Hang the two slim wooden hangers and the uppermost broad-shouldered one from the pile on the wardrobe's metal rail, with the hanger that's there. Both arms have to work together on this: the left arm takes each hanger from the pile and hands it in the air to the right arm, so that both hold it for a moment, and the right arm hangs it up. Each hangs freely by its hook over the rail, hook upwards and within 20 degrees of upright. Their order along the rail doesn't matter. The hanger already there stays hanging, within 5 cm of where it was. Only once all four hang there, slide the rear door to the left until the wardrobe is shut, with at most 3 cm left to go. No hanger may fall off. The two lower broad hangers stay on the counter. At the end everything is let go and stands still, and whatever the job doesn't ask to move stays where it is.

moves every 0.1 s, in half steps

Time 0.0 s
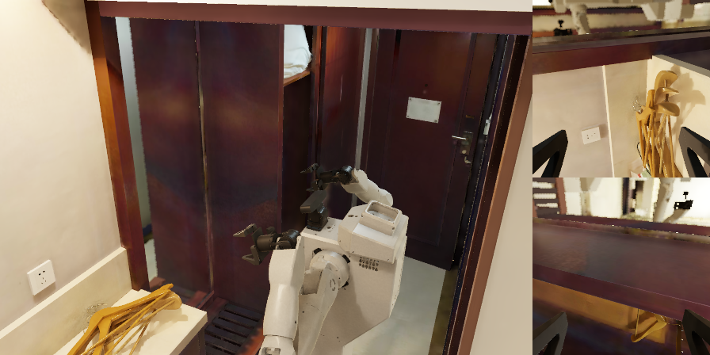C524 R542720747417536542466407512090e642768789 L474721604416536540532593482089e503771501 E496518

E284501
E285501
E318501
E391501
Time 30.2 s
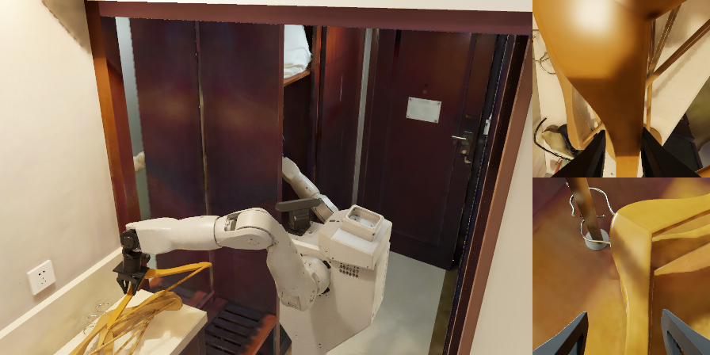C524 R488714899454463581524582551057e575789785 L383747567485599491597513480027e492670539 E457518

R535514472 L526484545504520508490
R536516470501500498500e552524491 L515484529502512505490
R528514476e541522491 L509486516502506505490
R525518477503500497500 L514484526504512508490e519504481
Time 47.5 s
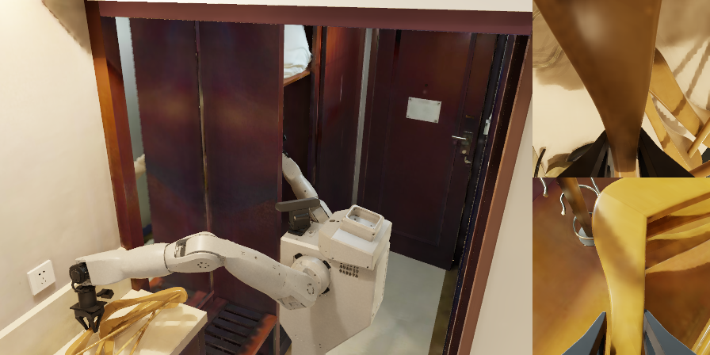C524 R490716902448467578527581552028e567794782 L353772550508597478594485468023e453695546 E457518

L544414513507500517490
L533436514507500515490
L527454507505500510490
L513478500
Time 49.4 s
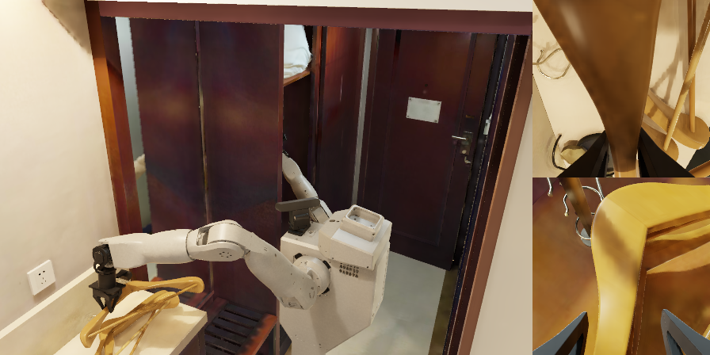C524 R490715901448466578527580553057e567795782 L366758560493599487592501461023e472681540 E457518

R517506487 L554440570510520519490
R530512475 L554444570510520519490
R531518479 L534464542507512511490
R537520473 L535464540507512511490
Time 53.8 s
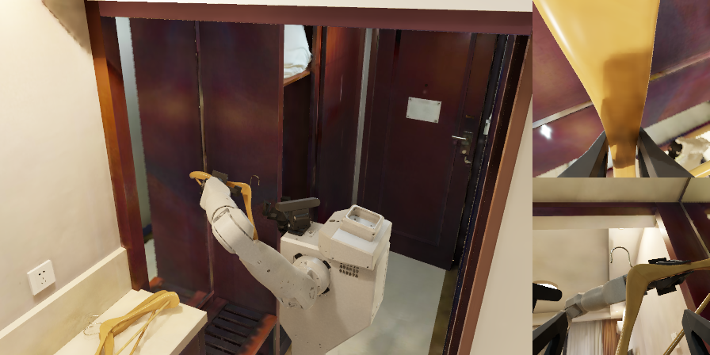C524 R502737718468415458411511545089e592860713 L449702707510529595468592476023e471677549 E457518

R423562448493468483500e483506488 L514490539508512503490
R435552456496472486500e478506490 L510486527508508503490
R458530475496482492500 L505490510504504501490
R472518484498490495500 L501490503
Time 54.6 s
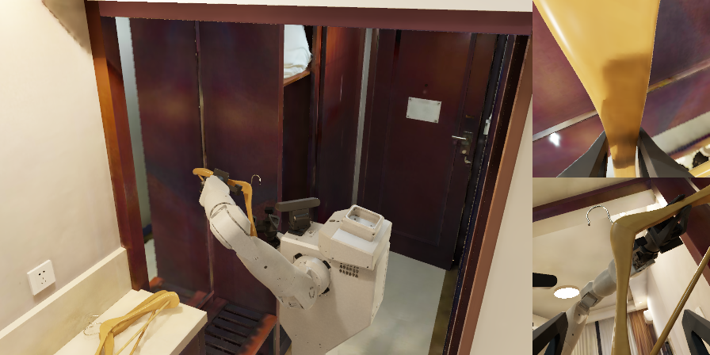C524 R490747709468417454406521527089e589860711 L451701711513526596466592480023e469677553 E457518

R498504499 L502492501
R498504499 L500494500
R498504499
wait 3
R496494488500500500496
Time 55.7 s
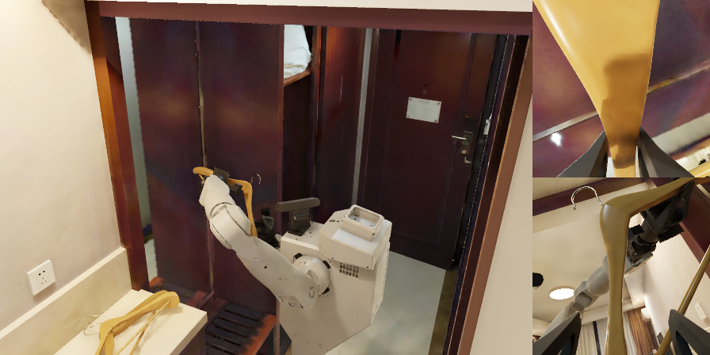C524 R486744700464418455407525528068e584861709 L451700711514526596466592480023e469677553 E457518

R480440436497500501489
R480436455499500502487
R480434466499502504494
R486444474
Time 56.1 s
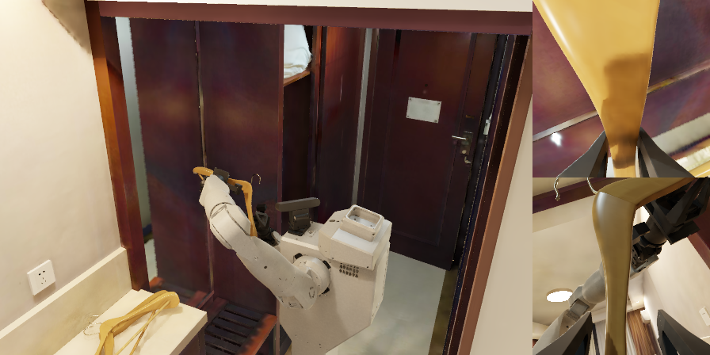C524 R480732689464418455407526528050e568861707 L451700711514526596466592480023e469677553 E457518

R489452477
R493468489
R496480494
R499492497500500500460
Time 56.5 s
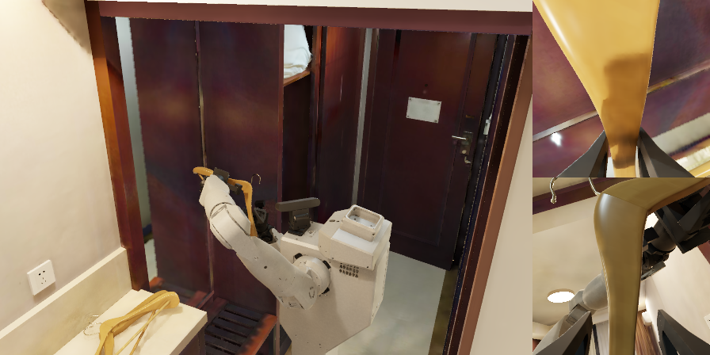C524 R479726686465418455407524528043e560860707 L451700711514526596466592480023e469677553 E457518

R499496497500500500460
R500500500500500500463
R500500500498500499475
R500500500498500499475
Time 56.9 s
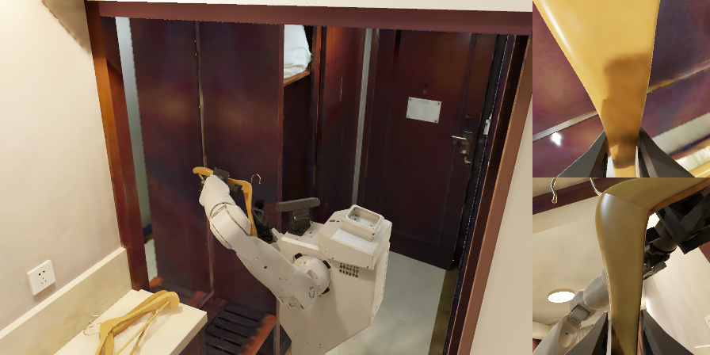C524 R479726686465418455407524528025e560860707 L451700711514526596466592480023e469677553 E457518

R500500500500500500475
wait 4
L502502501500500500533
L502500501500500500533
L501502498500500500529
L496506499499500502509
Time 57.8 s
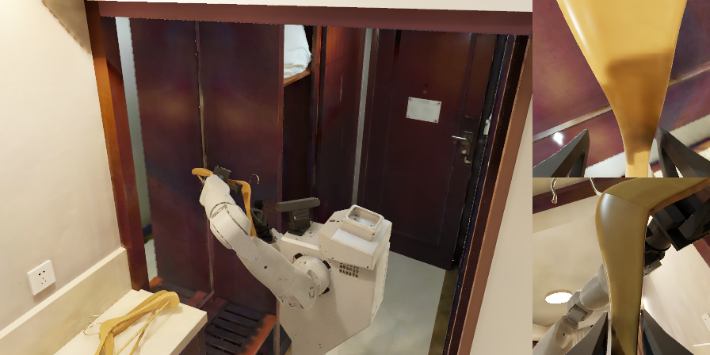C524 R478726687464418456408526528025e560860707 L451699711514524596466592481054e469677553 E457518

L496508499
L498506499
hold
L496498482
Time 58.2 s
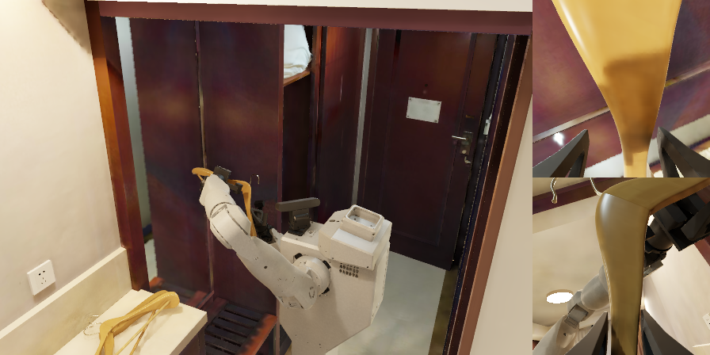C524 R478726686464418456407525528025e560860707 L451699711514525596466592482054e469677552 E457518

L492492461
R511496506501502503490 L489482422
R511496506 L492484432
R518494508502504507490 L491478416
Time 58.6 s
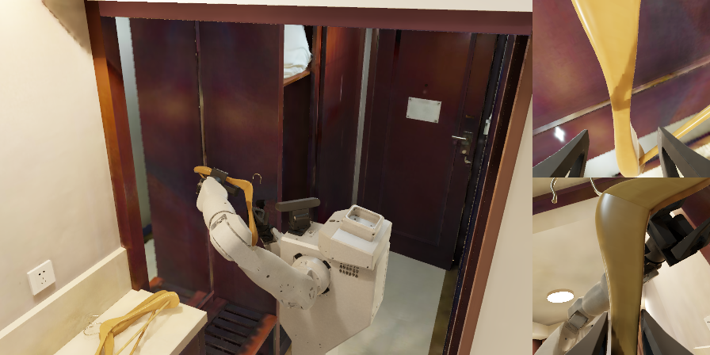C524 R480725687466417455407523529025e561860708 L449696699514524596466592481054e470682541 E457518

R511498506 L495486441
R541486523505510515490 L497490423
R534488518505508510490 L495490435
R554480527509512518490 L495486401
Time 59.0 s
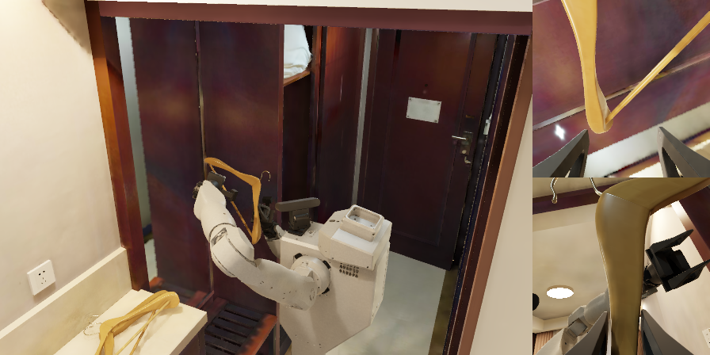C524 R487723691470416455407515534025e562860710 L448696688514525596466592481054e472687531 E457518

R579474536512518527490 L492484372
R610462555517524538490 L491486344e513628373
R615460553516524539490 L489480331e508654374
R609460553517524538490 L491484319e504678379
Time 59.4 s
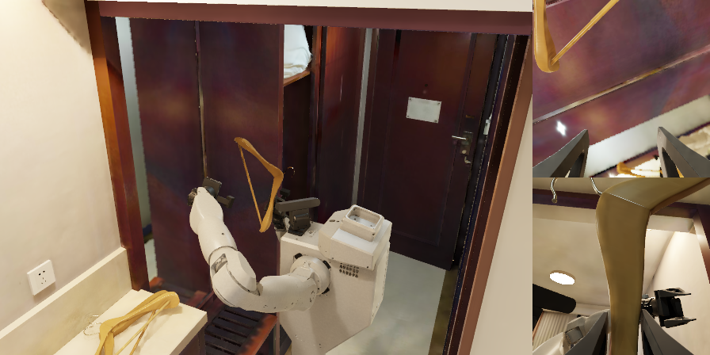C524 R508716701485415449413487548025e565858717 L446694666513526596465592480054e475703514 E457518

R607460559515526537490 L492490323e500684392
R606460560513528534490 L494486328e494690409
R596464570508530526490 L498488355e490668431
R589466580503532522490e495486532 L499492381e486644450
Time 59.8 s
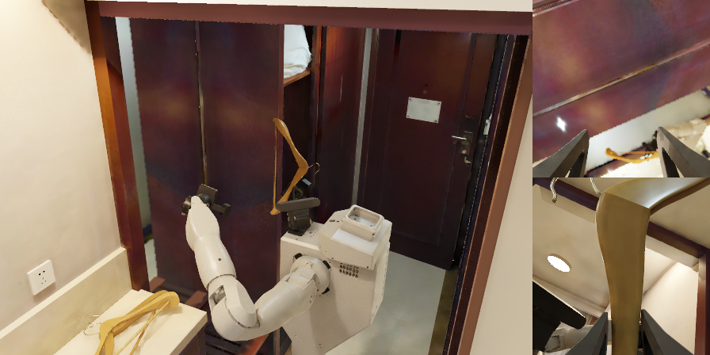C524 R530708714492417445431464563025e565855724 L444692647512526596465591479054e475721503 E457518

R578470593495534513490e503488527 L501496418e488606468
R567472604491536507490 L502496452e489566483
R556478617483540500490 L503496484
R549482627479540495490
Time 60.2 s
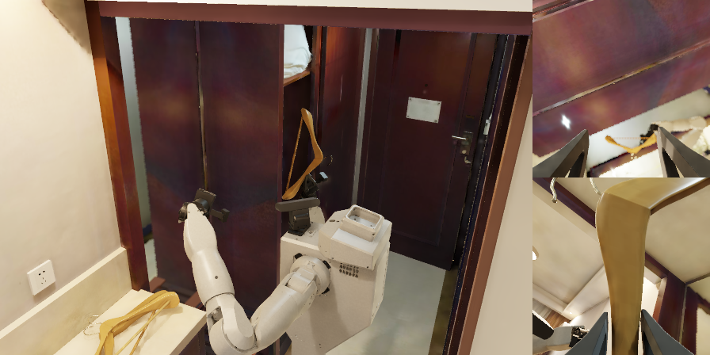C524 R545703735484413453453465581025e568853729 L444691638513524596465592482054e474733499 E457518

R540488633474538491490 L504502501
R533494637472536488490
R523502640469532485490
R518508642467530484490
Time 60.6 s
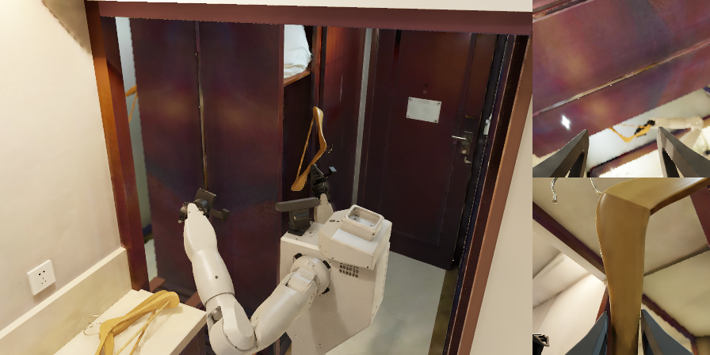C524 R552702762469408477472486595025e575852733 L444692638513524596465592482054e474733499 E457518

R509516643464526483490
R506520646462522482490
R502524647460520480490
R500524646460520480490 Le490510503
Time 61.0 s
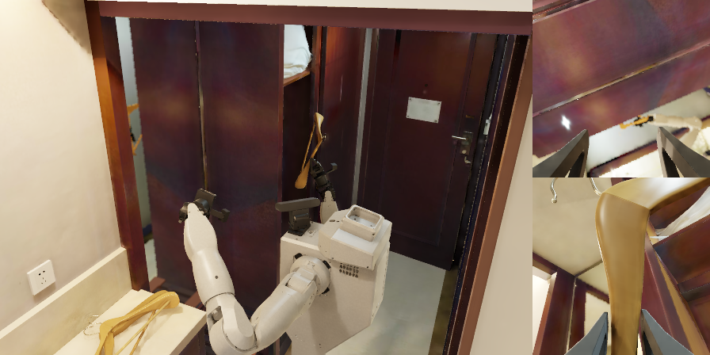C524 R553706792456411509488516598025e581850736 L445691638513524596464592482054e473733499 E457518

R500524644460520480490 Le490510503
R499524642460518482490 L496504501
R500520638460518482490 L489508500
R497518635461518484490 L501496498
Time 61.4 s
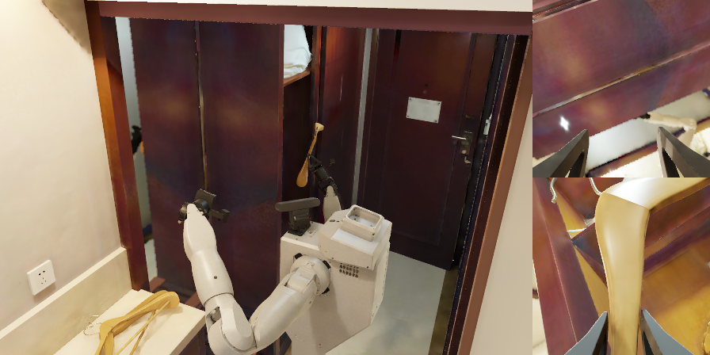C524 R552713821448425541506545589025e586846742 L444692639514525596465592481054e473734500 E457518

R495510628460518486490 L503494499
R494506625460518486490
R487502616462518487490
R487498614462518489490
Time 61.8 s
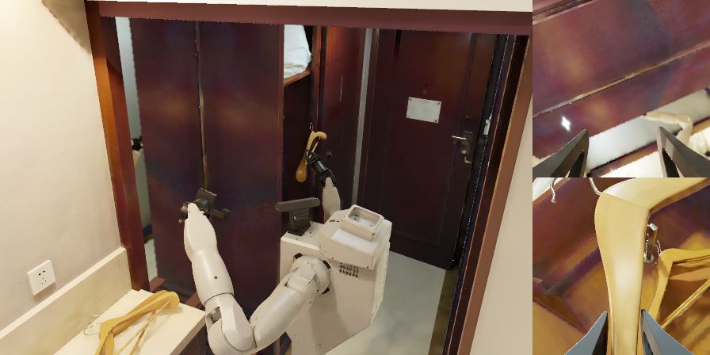C524 R550717847449448568523568570025e587838753 L445692639514524596465592482054e473734500 E457518

R483492609463518491490
R482488606465518492490
R471482596473514493490
R464478589477512494490 Le492510504
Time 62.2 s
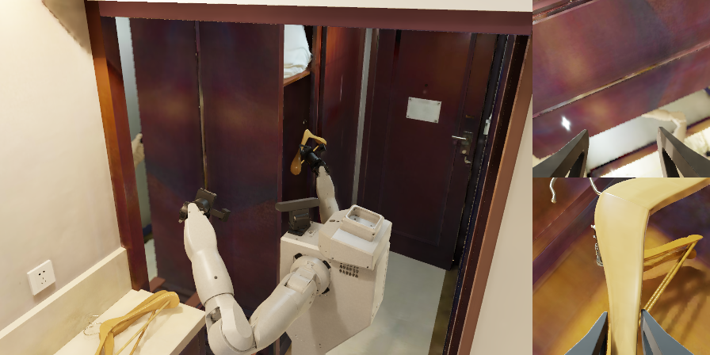C524 R544718868454470584535581548025e585826765 L445691639514525596465592482054e472734500 E457518

R453478579482510496490e471436551 Le492510504
R450476571488508498490e469438546 L497504501
R450474552496504501490 L494510500
R458476540 L503496499
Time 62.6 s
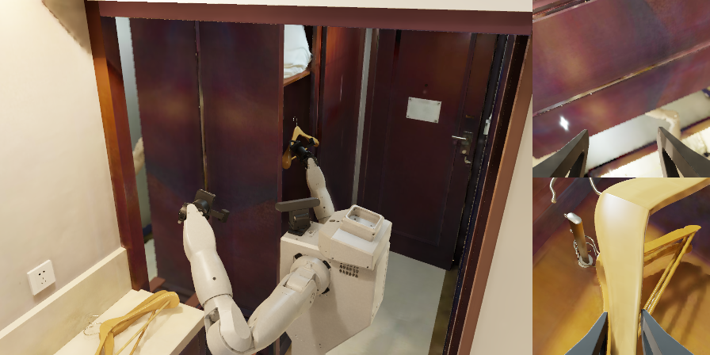C524 R530717880456478587538583540025e580816772 L444692639514525596466592481054e472735500 E457518

R472478524 L504494499
R488482517
R499486508
R503490503
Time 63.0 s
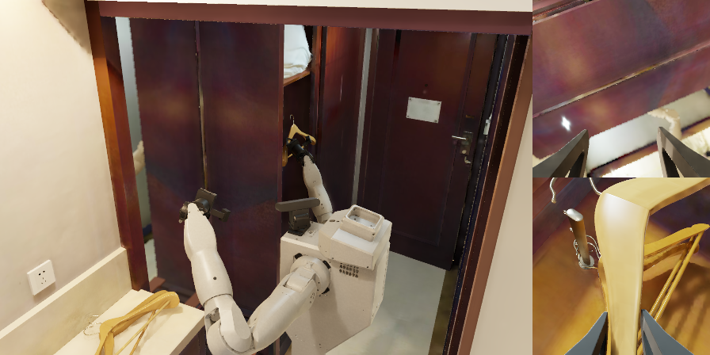C524 R527715882456478587537584540025e578813774 L445692639514524596465592482054e472735500 E457518

R504494501
R506494502
R506494500
R504494499
R503494499
R502496501
hold
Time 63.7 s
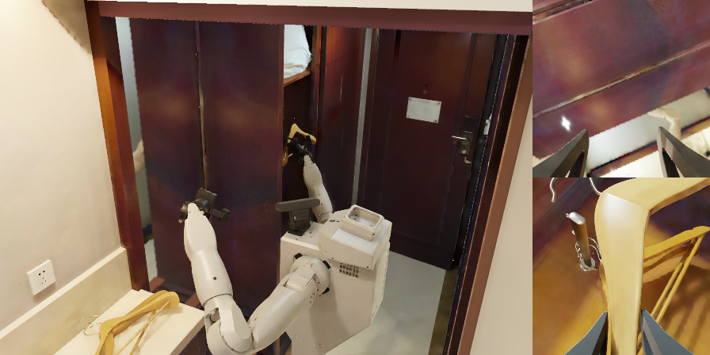C524 R527714882456477587537583541025e578812774 L445691639514524596465592482054e471735500 E457518

hold
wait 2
R493500502
R487498506
R476492513
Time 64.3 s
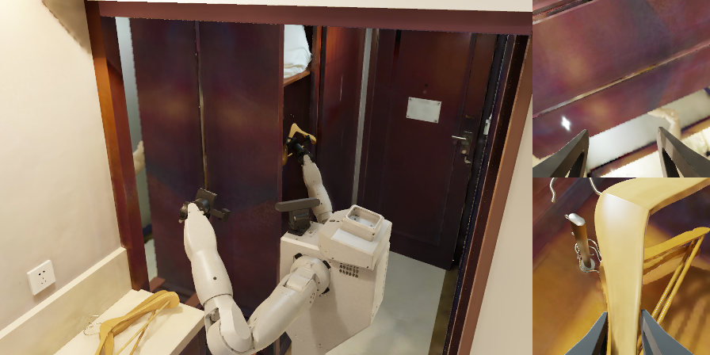C524 R526714883457477587537584540025e577811775 L445691639514524596465592482054e471735500 E457518

R464490517499498502490
R459488521
R460486522
R459490521
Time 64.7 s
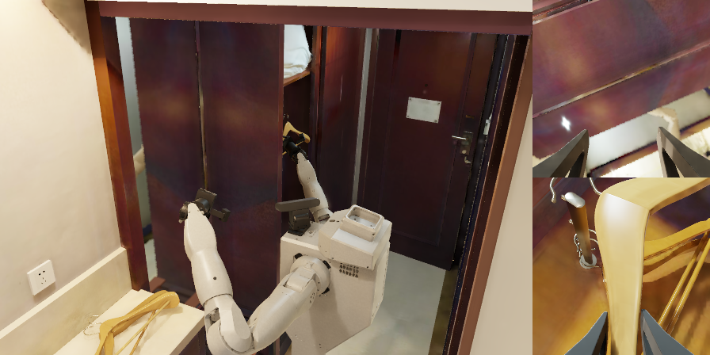C524 R517713887456477587537584540025e574807777 L445691639514524596465592482054e471735500 E457518

R460492522
R458496523501500503490
R456500523
R467504516503496510490
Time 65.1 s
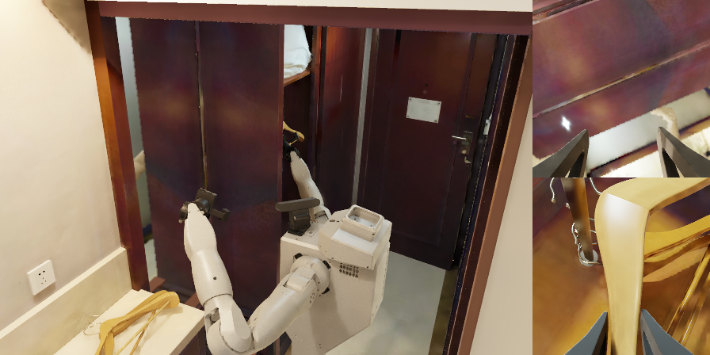C524 R508712891456475586536584542025e569804778 L445691639514524596465592482054e471735500 E457518

R476508508505492515490
R483518507505490517490
R481524506505490517490
R484524503505490517490
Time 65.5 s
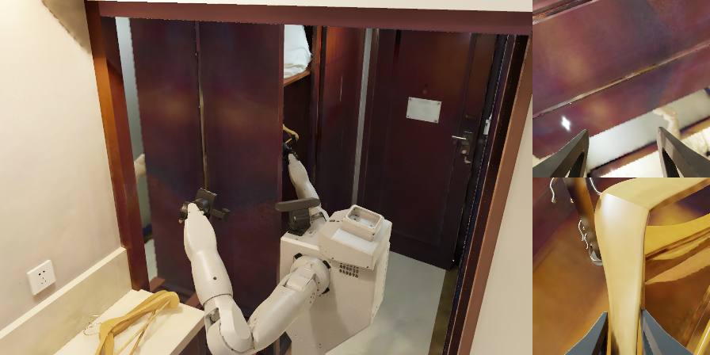C524 R505713892454466582524584548025e566806777 L445691639514524596465592482054e471735500 E457518

R484524503505490517490
R489520502502492511490
R492516504502494507490
R494510500e486508493
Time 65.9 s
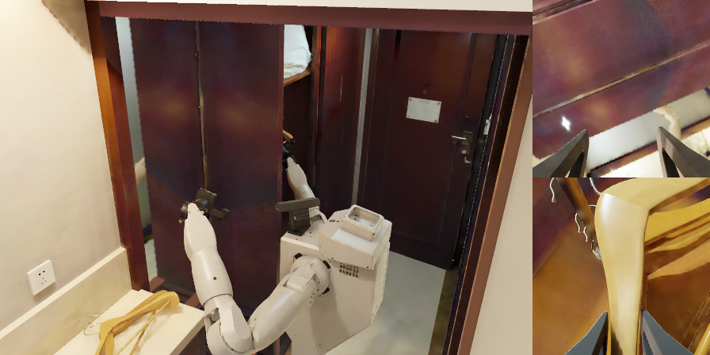C524 R503716893453460579516584552025e563809775 L445691639514524596465592482054e471735500 E457518

R500504500e489504496
hold
R494502498
R494504498
R496502499
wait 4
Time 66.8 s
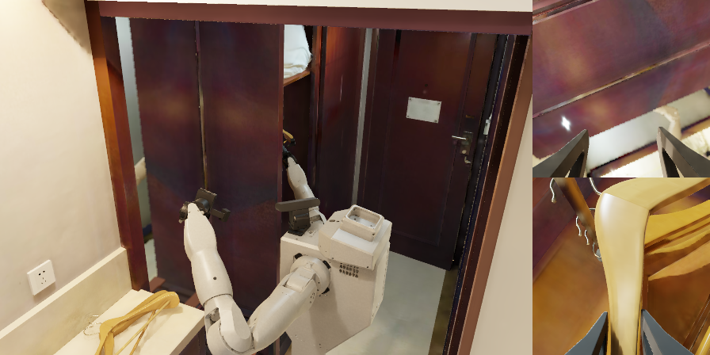C524 R504716893453460579515584552025e562809775 L445691639514524596465592482054e471735500 E457518

R500502500500500500533
R500502500500500500533
R500502500498500499529
R501506504498500499509
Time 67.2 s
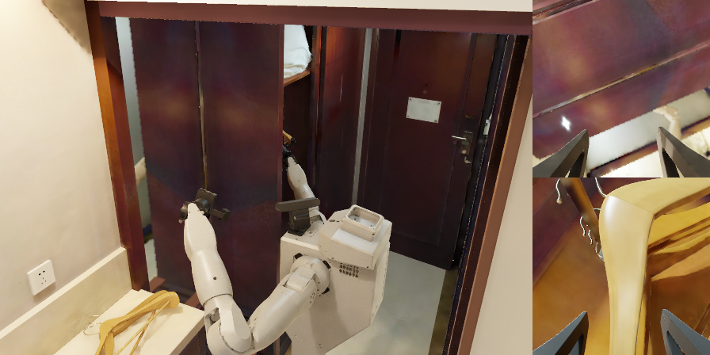C524 R504715892453459578515584552056e562809775 L445691639514524596465592482054e471735500 E457518

R499506502
R499504502
R499504502
R508504494
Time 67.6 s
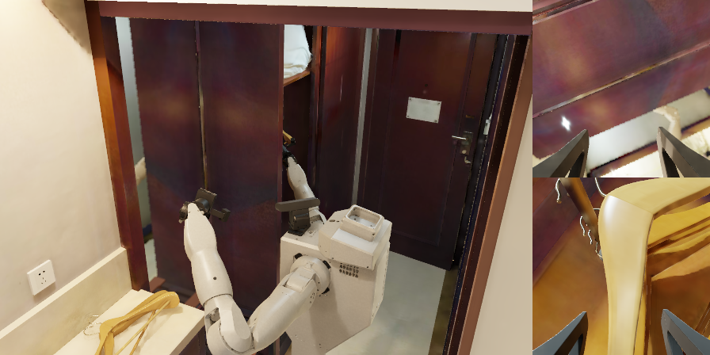C524 R504715892453459578515584552057e563810775 L445691639514524596465592482054e471735500 E457518

R517504487
R540510472
R555518458
R568524452499500496500
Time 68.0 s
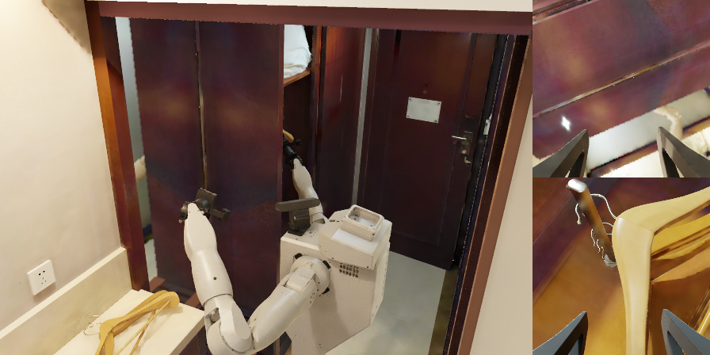C524 R514715886454459578515584553057e568814773 L445691639514524596465592482054e472735500 E457518

R570528452501502490500
R571530461504502482495
R573530468505502474495
R567532485507504467489
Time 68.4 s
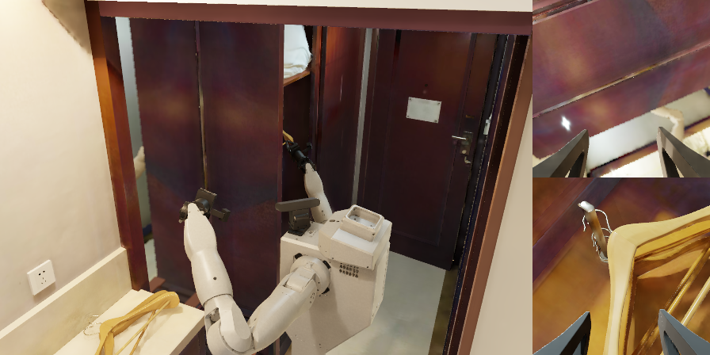C524 R528720880450463578525580554051e580821769 L445691639514524596465592482054e472735500 E457518

R567526496509506461492e580500494
R563522501513506456488e584490498
R562520505513506456492
R561522507512506453488
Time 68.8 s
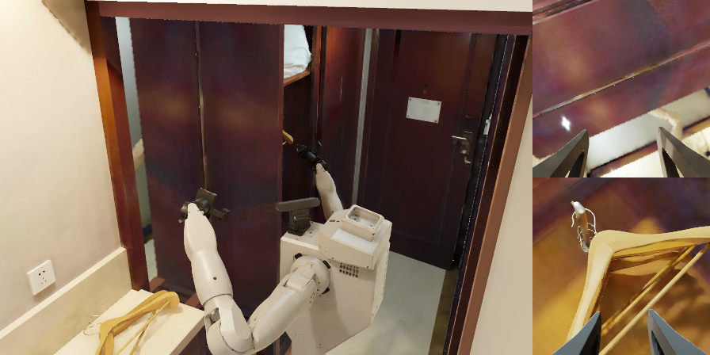C524 R541724880444470577545567559036e594820768 L445691639514524596465592482054e472735500 E457518

R562526509510506453493
R562528509512506453488
R562528509513508451492
R562530509511508451488e594464486
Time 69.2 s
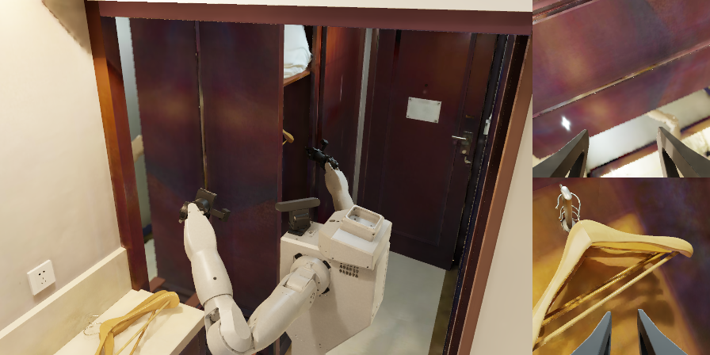C524 R555727881440481578566543561019e611815766 L445691639514524596465592482054e472735500 E457518

R566530511512506449493e597458483
R571530510513506445491e598454481
R578534513514508441495e601450478
R574532511514508443495e593450477
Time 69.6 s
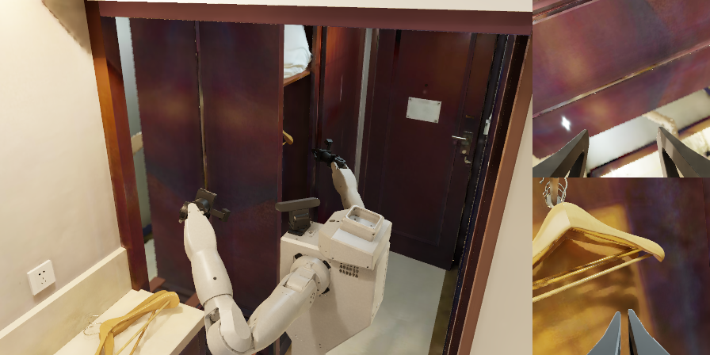C524 R565730882440489579576523561005e623810764 L445691639514524596465592482054e472735500 E457518

R570532512513506445500e586450477
R556526509510506455496e572456481
R544522507506504464500e558462484
R524516504504502476500e537474490
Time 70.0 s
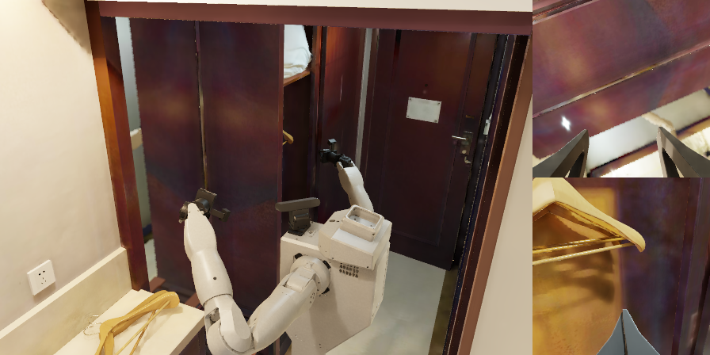C524 R574733883441498581580504559000e633805761 L445691639514524596465592482054e472735500 E457518

R508510503502500488500
R497504501
hold
hold
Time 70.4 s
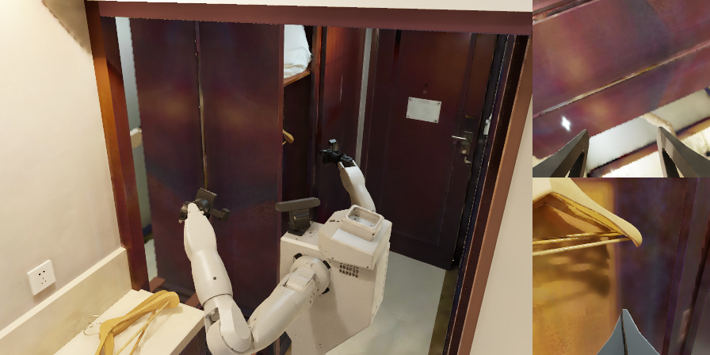C524 R575734883441499581581501559000e635804761 L445691639514524596465592482054e471735500 E457518

hold
hold
hold
hold
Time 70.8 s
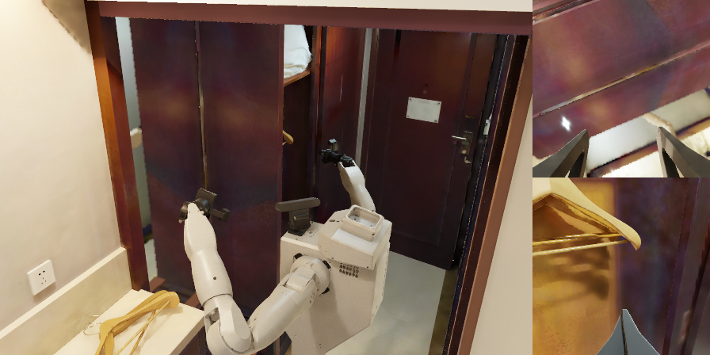C524 R574734883441499581581501559000e635804761 L445691639514524596465592482054e471735500 E457518

hold
hold
hold
hold
hold
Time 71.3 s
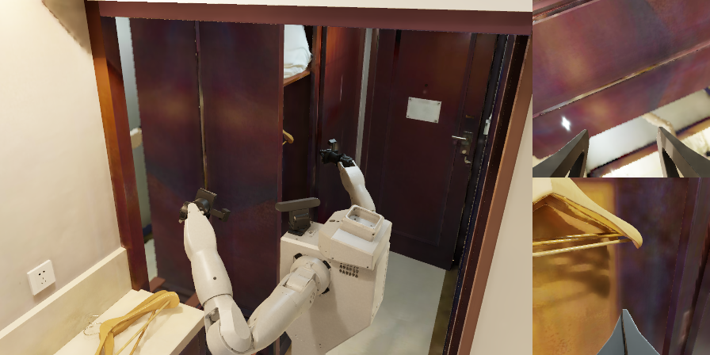C524 R574734883441499581581501559000e635804761 L445691639514524596465592482054e471735500 E457518

hold
hold
B500496500
B501491500
B501486500
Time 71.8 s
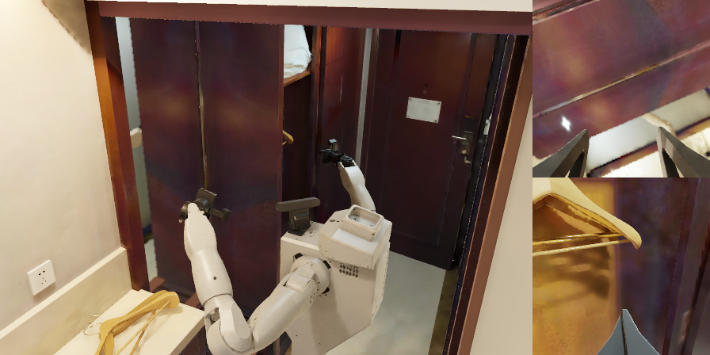C524 R575734884441499581581501559000e635804762 L445691639514524596465592482054e472735501 E457518

B502482500
B502480500
B502480500
B503480500
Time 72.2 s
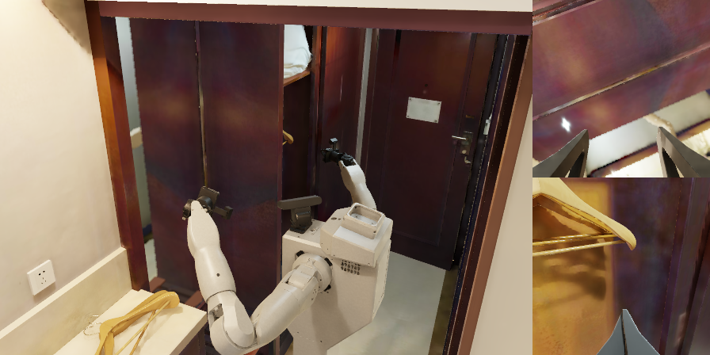C524 R577734888441499581581501559000e637804766 L447691644514524596465592482054e474735505 E457518

B503480500
B503480500
B503480500
B503480500
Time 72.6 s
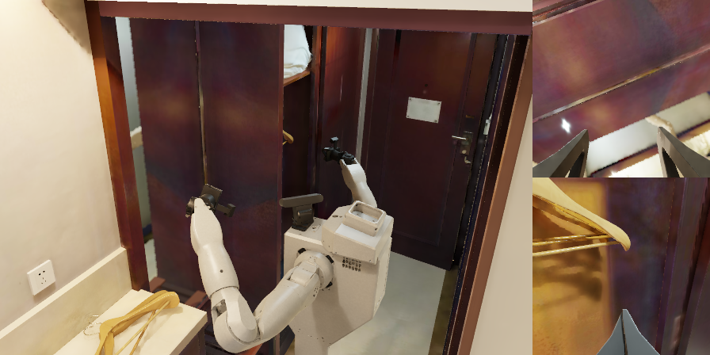C524 R579734893441499581581501559000e639804770 L449691648514524596465592482054e476735510 E457518

B503480500
B502479500
B502479500
B502479500
